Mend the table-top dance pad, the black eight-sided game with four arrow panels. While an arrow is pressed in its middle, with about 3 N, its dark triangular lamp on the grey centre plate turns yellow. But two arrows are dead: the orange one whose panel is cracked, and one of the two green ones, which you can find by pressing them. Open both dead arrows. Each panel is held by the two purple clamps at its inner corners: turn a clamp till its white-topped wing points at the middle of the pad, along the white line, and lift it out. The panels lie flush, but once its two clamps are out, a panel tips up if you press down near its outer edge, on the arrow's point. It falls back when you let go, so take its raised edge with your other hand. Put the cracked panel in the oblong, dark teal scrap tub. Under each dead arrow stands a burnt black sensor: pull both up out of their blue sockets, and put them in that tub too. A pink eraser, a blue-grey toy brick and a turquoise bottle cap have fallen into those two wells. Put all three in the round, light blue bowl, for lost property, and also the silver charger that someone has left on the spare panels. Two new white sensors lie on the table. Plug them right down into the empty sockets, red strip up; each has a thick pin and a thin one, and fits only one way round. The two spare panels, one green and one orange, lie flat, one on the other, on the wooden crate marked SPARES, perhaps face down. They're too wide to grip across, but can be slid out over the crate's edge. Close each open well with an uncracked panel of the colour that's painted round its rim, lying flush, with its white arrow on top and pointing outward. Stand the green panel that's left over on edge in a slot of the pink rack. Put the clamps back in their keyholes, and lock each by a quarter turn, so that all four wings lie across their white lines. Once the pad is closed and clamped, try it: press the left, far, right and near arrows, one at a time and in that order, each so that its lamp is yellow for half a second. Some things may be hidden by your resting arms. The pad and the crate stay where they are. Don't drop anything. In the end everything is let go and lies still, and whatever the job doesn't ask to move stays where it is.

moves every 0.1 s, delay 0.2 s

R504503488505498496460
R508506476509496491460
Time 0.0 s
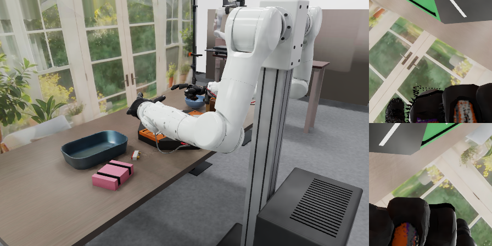C523 R495607585421525443557494418088e625579551 L465601536551527582414508551091e524580418

R512508467511495488460
R513507465512494488460
R508504476506496493470
R508505477507496493495
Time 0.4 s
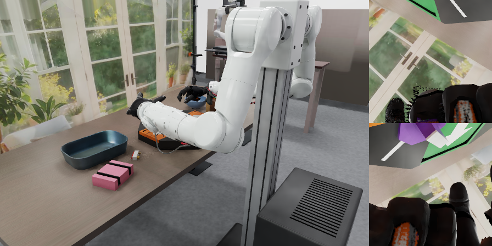C523 R499609576428543445560498420020e629578552 L465601536551527582414508551091e524580418

R511508472511495489500
R508504477506496493500
R508503477507496493500
R511507471511496489500
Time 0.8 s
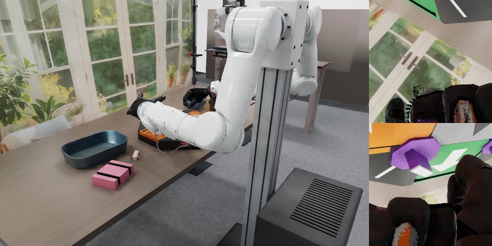C523 R502612567437557447564499423000e633576553 L465601536551527582414508551091e524580418

R507504475506496494500
R507504476506496494500
R511507472511495489500
R506503476507496493500
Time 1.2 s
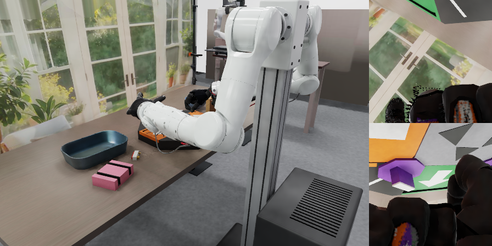C523 R506614558447570452567501426000e634575554 L465601536551527582414508551091e524580418

R505502478507496494500
R510506473511495490500
R506502477506496493500
R505502477506496493500
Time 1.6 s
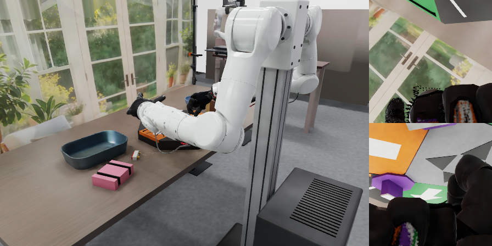C523 R510617549459583461571502430000e633575556 L465601536551527582414508551091e524580418

R508505472511496490500
R504502475506496494500
R503501478504496496500
R506504480507497493500
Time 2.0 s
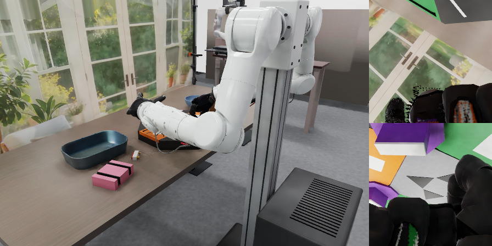C523 R513619539472591470575501434000e629576557 L465601536551527582414508551091e524580418

R505505475506496493500
R501502483504497497500
R501506491502499498500
R501510495
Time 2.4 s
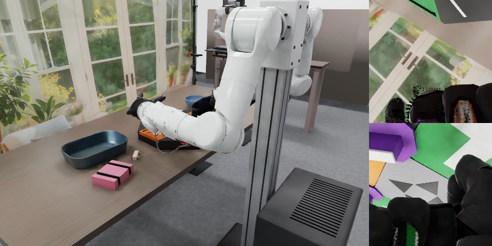C523 R516620532481596477578500437000e625577555 L465601536551527582414508551091e524580418

R501510496501499499500e501504491
R501509496e502504491
R502509496500500498500
R501508498
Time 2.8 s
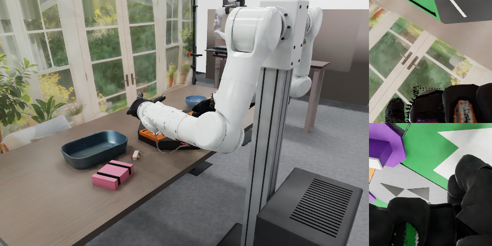C523 R516624530483596479579501438000e624578553 L465601536551527582414508551091e524580418

R500508499
R500508499
R501505498
R501502498
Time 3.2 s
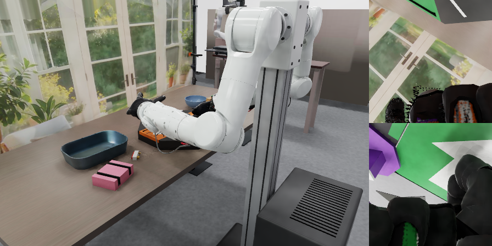C523 R516626530484597479579500438000e624579552 L465601536551527582414508551091e524580418

R501501498
R501502498
R501502498
R501501498
R501501499
R501501499
R501501498
R501501498
R501501499
R501501499
R501501498
R501501498
R501501499
R501501499
R501501498
R501501498
R501501499
R501501499
R501501498
R501501498
R501501499
R501501499
R501501498
R501501498
R501501499
R501502499
R501503498
R501502499
R501502499
R501502499
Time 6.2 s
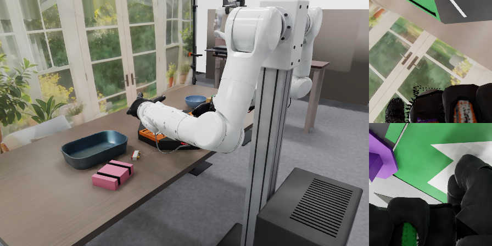C523 R516627530484597480579500438000e624579552 L465601536551527582414508551091e524580418

R501502499
R501502499
R502502499
R502502499
R501501499
R501501499
R501502499
R501502499
R502501499
R502501499
R502501499
R502501499
R501501499
R501501500
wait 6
R501489501 L501503503493498502460
R501477503 L501505507486496504460
R500472517501498501500 L503502508486498504472
R500475530501498501500 L503500508488498503488
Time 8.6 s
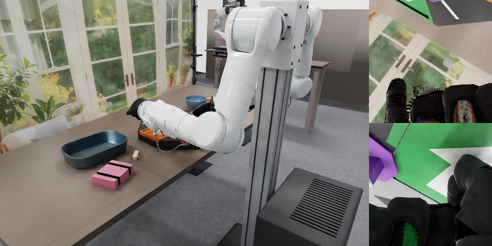C523 R517626529486597479579498438000e625579553 L465603536548534581413510548057e524580418

R502480534501499500500 L502501507489498503500
R502481535501498500500 L504501507490499503500
R503483537502497499500 L502502506490498503500
R502482541502498500500 L502502507490498503500
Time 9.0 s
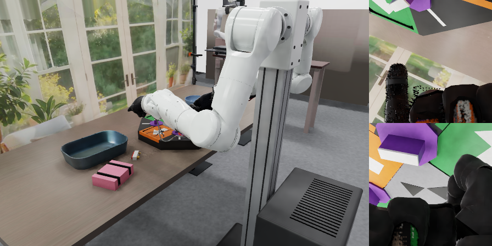C523 R519618538489597477581495441000e627575560 L465604539543551574410515542037e521579420

R502482540501498500500 L503502507489498503500
R503482540502498500500 L503501508489498503500
R503483540502498499500 L503501508490498503500
R503483540502497499500 L503501508490498503500
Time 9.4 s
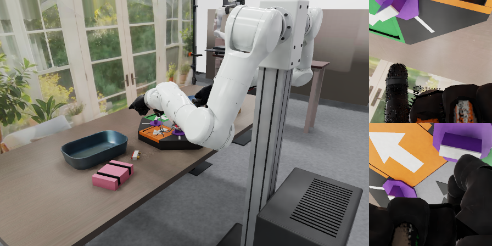C523 R521613552493597476583492445000e631568568 L466606541538564566408518535037e518578423

R502482541502498500500 L504502508489498503500
R504484541502498499500 L503501509489498503500
R504484540502498499500 L503502509490499502500
R503484541502498499500 L502503508490498502500
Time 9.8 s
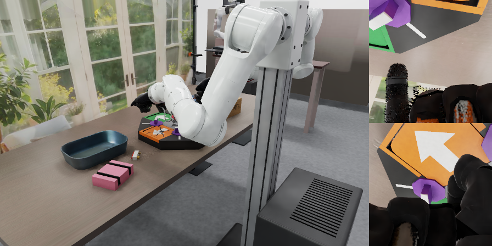C523 R524608566498597475585489449000e635561575 L466608543532576556406519528037e513577428

R503484541502498499500 L502503508489498503500
R503483541502498499500 L503502509489498503500
R504483540502498499500 L502502508489498503500
R504483540502498500500 L502503508489498503500e498499525
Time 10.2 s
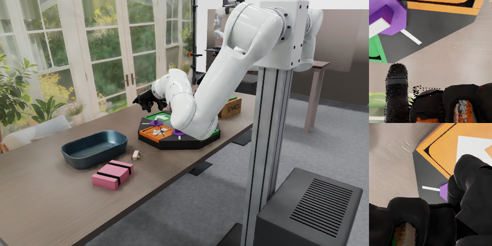C523 R526603580502597475587486453000e637554580 L467609545528585544404520521037e508575436

R504484540501498499500 L502503508489498503500e502500526
R504484540501499499500 L504504508489498502500
R503483540502499499500 L501503507489498503500
R503484538502498499500 L501503507490498503500
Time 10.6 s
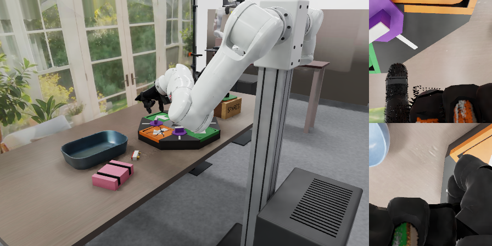C523 R528599594506596474588483457000e638548583 L467611548523593530403519515037e506574445

R502485534501498499500 L501503507491498502500e508500525
R502487529 L502503506492498502500e512503523
R501488523501500500500 L503504504494498500500
R500491517 L501503503495499500500
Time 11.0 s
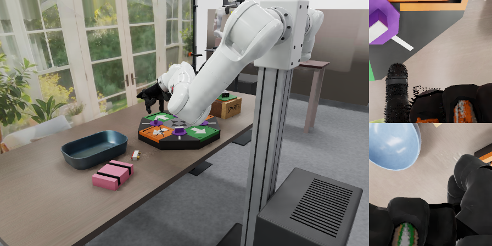C523 R531594607510596475589480460000e636545585 L467612550518597517402516509037e505572455

R499492514501499501500 L500501503495499501500
R499493511 L501502503494499502500e510502515
R499493511 L501502504495499502500e513503515
R499493510500500500500 L504504503496498499500
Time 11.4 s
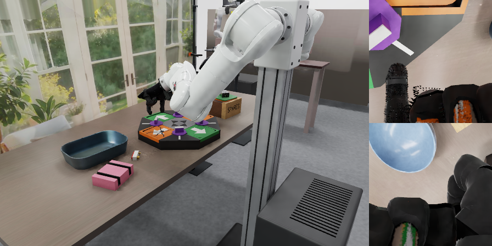C523 R531592612512596475590479461000e635544586 L467613551517598510402516506037e506571460

R499494509 L501503501496498500500
R497494508 L500501503496499501500
R498495507501499501500 L501501503495500501500e509500512
R498496505 L501500502497500501500e511503509
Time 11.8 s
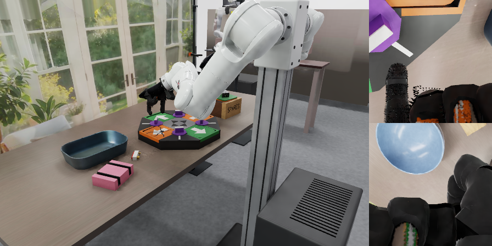C523 R532591616512596475589478461000e634543587 L468614552515599503401515502037e510572465

R497497503 L503502501
R497497502 L501502499
R497497501
R497498500
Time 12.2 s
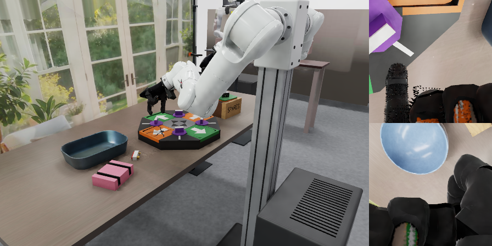C523 R532590618513596476590478461000e634543587 L468614553514599500401514502037e512572468

R497498500
R498498500
R498498500
R498498500
R498498500
R498498500
R498499500
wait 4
L499508502500502500500
L499514503500504500500
L500515501499504499500
L499512501499503500500
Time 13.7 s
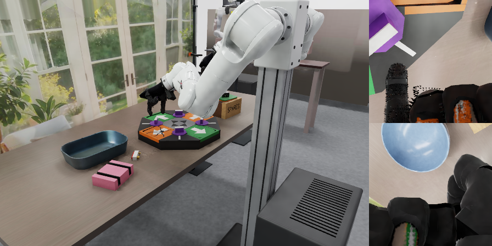C523 R532590618512596476590479461000e634543587 L468616553514599500401514504037e512572468

L499509501
L500509500
L500508500
L500508500
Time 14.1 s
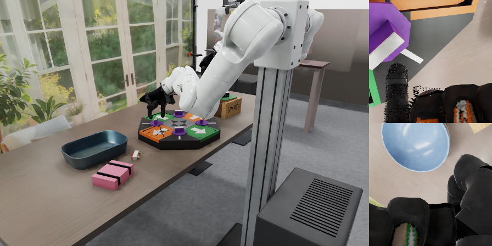C523 R532590618512596476590479461000e634543587 L467620554514599499401514507037e513573468

L500508501
L500506500
L500503500e505503500
Le504503500
